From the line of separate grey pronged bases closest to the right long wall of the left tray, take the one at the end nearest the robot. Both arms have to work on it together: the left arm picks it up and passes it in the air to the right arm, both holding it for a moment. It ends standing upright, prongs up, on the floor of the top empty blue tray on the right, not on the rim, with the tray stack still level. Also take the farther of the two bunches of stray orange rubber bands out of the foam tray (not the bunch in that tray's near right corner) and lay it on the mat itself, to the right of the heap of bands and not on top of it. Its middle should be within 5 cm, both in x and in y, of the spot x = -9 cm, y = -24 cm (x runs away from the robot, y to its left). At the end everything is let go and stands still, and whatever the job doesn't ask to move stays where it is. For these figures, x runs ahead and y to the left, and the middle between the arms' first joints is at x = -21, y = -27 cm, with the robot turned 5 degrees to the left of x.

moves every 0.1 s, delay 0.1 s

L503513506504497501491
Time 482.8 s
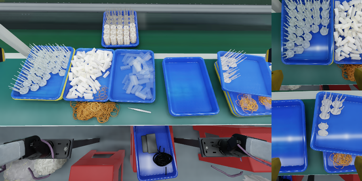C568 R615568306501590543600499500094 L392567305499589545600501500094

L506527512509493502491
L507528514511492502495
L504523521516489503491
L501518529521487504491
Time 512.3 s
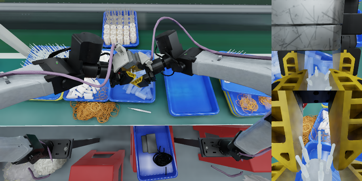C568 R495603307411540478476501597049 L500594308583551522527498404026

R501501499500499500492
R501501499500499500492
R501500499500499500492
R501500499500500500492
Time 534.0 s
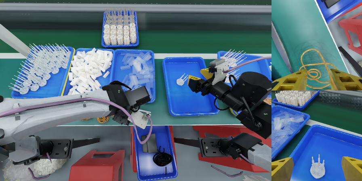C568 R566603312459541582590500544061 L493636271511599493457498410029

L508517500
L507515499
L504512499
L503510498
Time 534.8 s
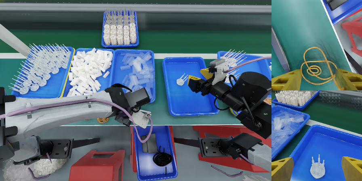C568 R566603312459541582590500544061 L495640272514599494457500410045

L501507497
L502504498
L502492498
L502483498
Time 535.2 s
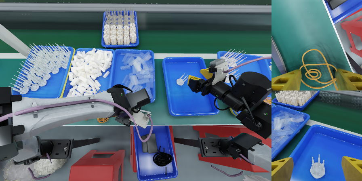C568 R566603312459541582590500544061 L495641271513599494458499409045

L497463500
L494444503
L491427506
L487417506501501497500
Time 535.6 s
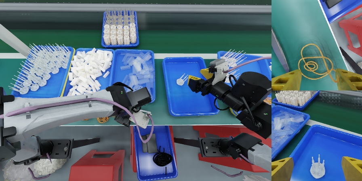C568 R566603312459541582590500544061 L494635271510599493458498409045

L487437505
L486462502
L487484499
L491491499
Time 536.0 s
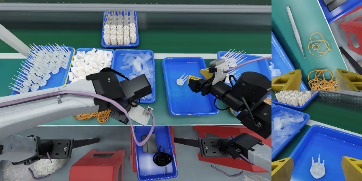C568 R566603312459541582590500544061 L493619272513599494459500409045

L495490501
L497490502
L499490502
L501490502
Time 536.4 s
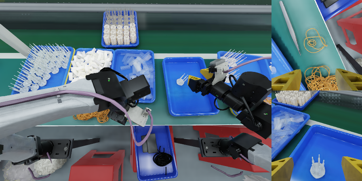C568 R566603312459541582590500544061 L491619272510599493458498409045

L502491501501501497500
L502492501
L502496500
hold
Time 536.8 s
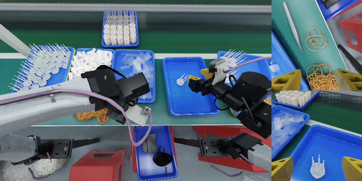C568 R566603312459541582590500544061 L491617272512599494457500410045

hold
hold
hold
hold
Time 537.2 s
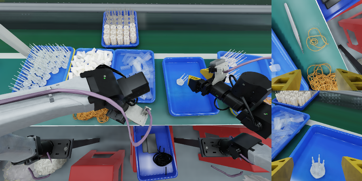C568 R566603312459541582590500544061 L491616272513599494457500410045

hold
hold
hold
hold
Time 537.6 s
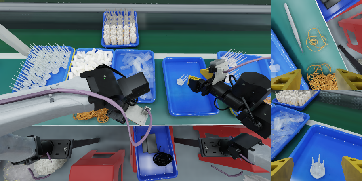C568 R566603312459541582590500544061 L491616272513599494457500410045

hold
hold
hold
hold
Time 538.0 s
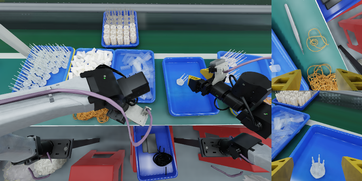C568 R566603312459541582590500544061 L492616272513599494457500410045

done
